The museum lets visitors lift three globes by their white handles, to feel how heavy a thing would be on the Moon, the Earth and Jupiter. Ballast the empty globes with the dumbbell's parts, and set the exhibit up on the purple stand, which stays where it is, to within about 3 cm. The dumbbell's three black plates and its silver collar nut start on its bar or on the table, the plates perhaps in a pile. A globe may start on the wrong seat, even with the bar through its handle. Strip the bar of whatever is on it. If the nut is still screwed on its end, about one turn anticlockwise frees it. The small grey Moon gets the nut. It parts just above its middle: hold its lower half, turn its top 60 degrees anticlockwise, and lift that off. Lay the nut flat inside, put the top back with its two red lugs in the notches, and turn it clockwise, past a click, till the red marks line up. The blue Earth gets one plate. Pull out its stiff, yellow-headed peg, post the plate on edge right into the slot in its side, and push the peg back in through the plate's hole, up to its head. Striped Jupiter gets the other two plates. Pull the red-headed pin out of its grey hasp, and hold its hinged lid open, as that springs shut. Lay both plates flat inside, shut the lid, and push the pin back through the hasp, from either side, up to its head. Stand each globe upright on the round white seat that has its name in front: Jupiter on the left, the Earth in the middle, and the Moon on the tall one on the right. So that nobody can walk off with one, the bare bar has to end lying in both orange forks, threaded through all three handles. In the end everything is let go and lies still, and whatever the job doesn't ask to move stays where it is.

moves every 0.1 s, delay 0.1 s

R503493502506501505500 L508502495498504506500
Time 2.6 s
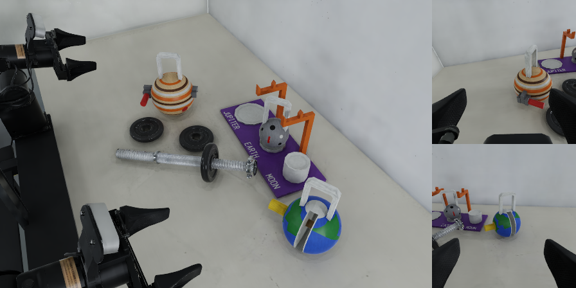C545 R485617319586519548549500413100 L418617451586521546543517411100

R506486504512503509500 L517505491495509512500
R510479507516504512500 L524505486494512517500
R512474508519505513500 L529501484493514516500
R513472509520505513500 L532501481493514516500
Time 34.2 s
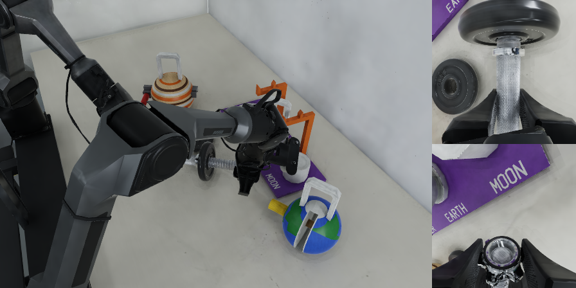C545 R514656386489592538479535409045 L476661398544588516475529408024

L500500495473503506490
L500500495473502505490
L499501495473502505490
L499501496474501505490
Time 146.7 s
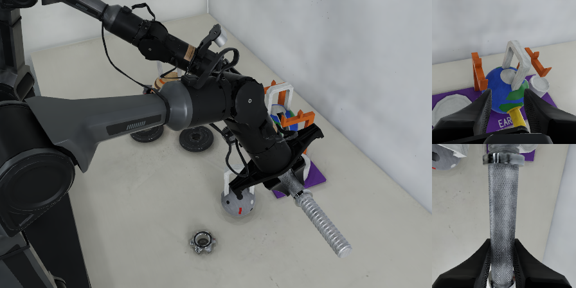C545 R532622347548588506581454536024 L514624421588548496505483402039

R549474513511501487490 L482513497504494488500
R550472514512501486490 L482513495506494488500
R550471521514500486490 L480513495507491488500
R547473527514499487490 L480512496508489489500
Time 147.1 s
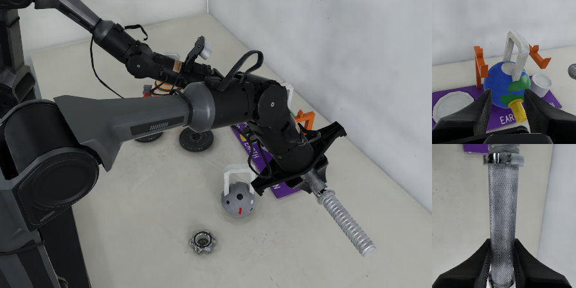C545 R543621349552585509579448532024 L509628418593537502507487401039

R544475529514499488490 L480513497508488491500
R533477523512499489490 L487512502506491495500
R526479522510498489490 L488512504505492497500
R522481522509498489490 L489512503505493497500
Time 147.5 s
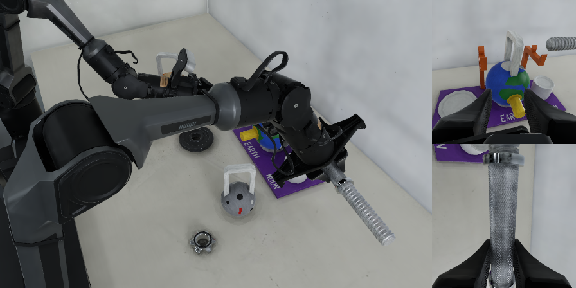C545 R550622354553584515578445530024 L504629416595528512514492401039

R521481524508497489490 L488512501505493497500
R520479525509497489490 L489512502505493498500
R519477524509497488490 L490511503505494499500
R519475523509498488490 L491511504504494499500
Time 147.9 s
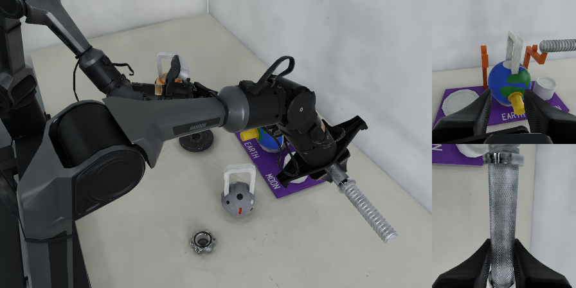C545 R552625357552584516577445532024 L502630414596524517519495402039

R519474522509498488490 L491511505504495499500
R518475521509498489490 L491511505504495499500
R518476521509498489490 L491511504504495500500
R517475518509498489490 L493510504504496500500
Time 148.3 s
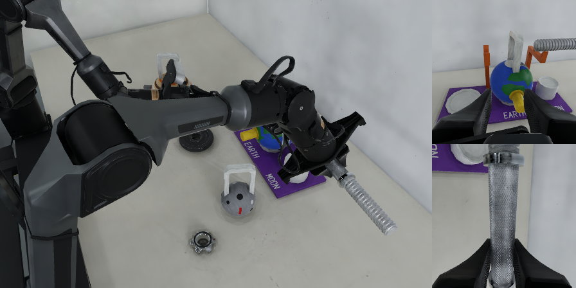C545 R553625360553583519576444533024 L500631413596521521522496402039

R516474516508499489490 L494509506503496501500
R515473514508499490490 L495509507502497501500
R515473513508499490490 L496509506502497501500
R514473513508499490490 L496508506502498501500
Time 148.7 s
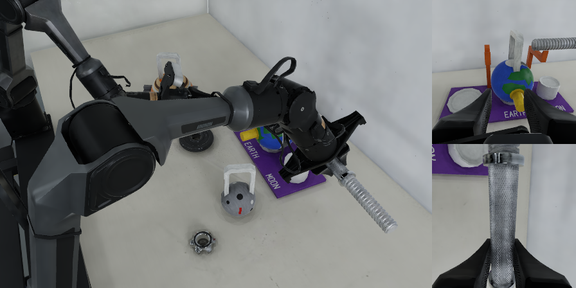C545 R553626361553583519576444533024 L500631413595521522523497403039

R514473512508500490490 L496508506502498501500
R513475511507500491490 L497507505
R511479509506500492490 L498504504
R507485506505500494490 L499502502
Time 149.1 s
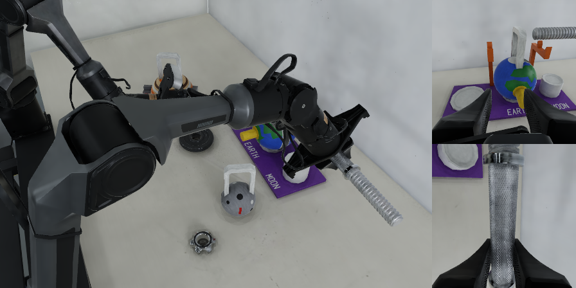C545 R556622364557578523572438531024 L499633414595521524524499403039

R503492503503500497490
R500496500
R499498499
hold
